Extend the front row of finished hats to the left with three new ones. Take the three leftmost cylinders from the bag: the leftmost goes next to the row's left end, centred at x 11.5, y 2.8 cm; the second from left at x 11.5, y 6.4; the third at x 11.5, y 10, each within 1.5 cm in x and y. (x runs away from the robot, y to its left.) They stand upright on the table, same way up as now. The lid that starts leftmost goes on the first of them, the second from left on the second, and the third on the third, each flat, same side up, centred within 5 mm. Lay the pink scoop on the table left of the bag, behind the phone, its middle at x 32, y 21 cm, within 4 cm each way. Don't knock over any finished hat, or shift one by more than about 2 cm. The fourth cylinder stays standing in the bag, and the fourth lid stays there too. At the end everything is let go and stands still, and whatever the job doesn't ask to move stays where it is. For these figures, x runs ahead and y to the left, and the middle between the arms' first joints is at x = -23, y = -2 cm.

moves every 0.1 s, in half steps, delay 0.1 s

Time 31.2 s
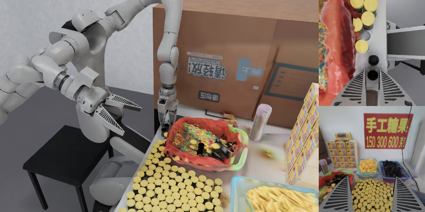C534 R480631419587538468465500406119e350650443 L512717518500600501406500535036e506555554

L504388499
L528400472
L551420447
L561456439499500496506
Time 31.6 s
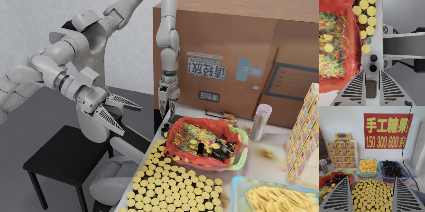C534 R480631419587538468465500406119e350650443 L513699515499600501406499535036e499545559

L555484441499500498506
L548500446
L530502465
L529502464
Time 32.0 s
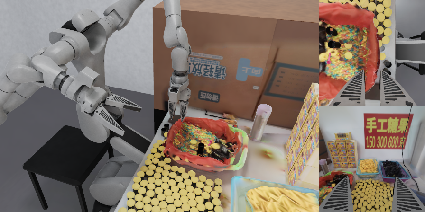C534 R480631419587538468465500406119e350650443 L524695503500600500406500535041e498547553

L538500454
L545500443
L527502464
L527504464502500499505
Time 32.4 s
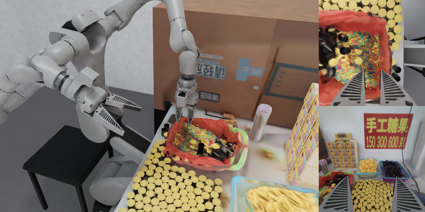C534 R480631419587538468465500406119e350650443 L532695494500600500406500535041e498552546

L538506454
L546508445
L528508466
L524516468
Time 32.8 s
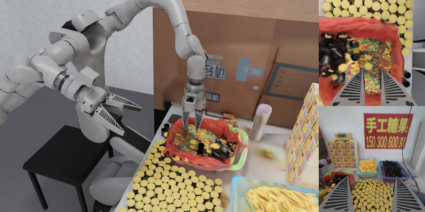C534 R480631419587538468465500406119e350650443 L539696486500600500406500535045e498559538

L529520464
L527522462
L520518469
L516516475
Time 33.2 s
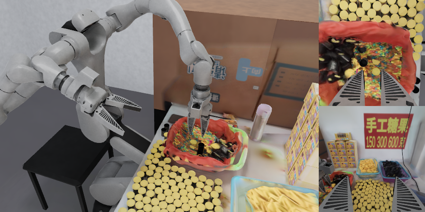C534 R480631419587538468465500406119e350650443 L545699479501600500406500534045e498567532

L512514481
L508514486e509524497
L507510489e511520500
L505510496
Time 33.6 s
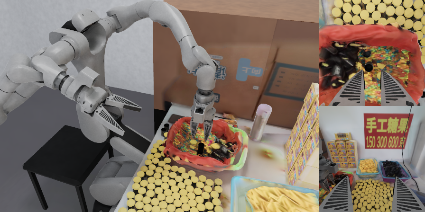C534 R480631419587538468465500406119e350650443 L548701475501600501407501536045e498573529

L507508495
L506508493
L506508493
L504506494
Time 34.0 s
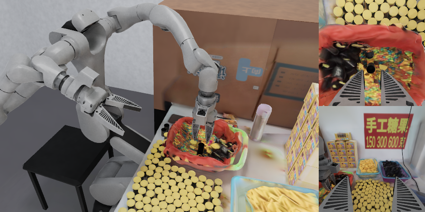C534 R480631419587538468465500406119e350650443 L549703473500600500406500534045e499576528

L500504496e508506504
Le509502507
L498502505
L500500506
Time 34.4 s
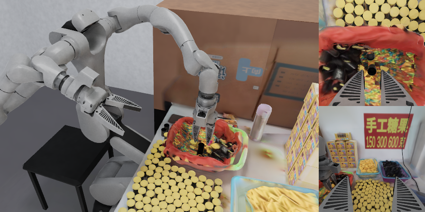C534 R480631419587538468465500406119e350650443 L549703472501600500406500535045e500578528

hold
hold
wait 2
L502520499
L504542499
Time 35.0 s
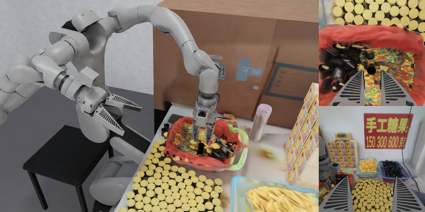C534 R480631419587538468465500406119e350650443 L549704473500600501406500535045e500579528

L501550497
L499546498
L499526498498500501495e508518504
L499512498500500500495e508506505
